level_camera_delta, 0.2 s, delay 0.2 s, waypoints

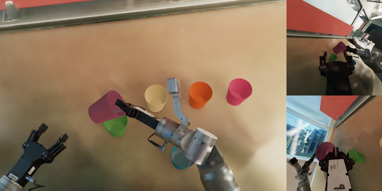R -64 769 352, -82 14 56, 38 85 35, 5. L -225 698 236, 49 8 87, 82 -38 -43, 70. Camera 974, 0 90 44, 100 0 0

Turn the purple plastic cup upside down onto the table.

R566470445481511553495 L572495500502533456500
